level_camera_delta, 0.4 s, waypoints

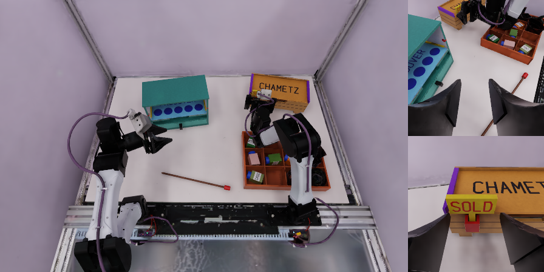R 243 844 680, 19 -5 98, 98 -2 -19, 79. L -152 692 396, 87 14 47, 48 -1 -88, 43. Camera 954, -2 87 49, 100 2 0

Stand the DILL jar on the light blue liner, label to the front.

R494469457499504506501 L500500500500500500501
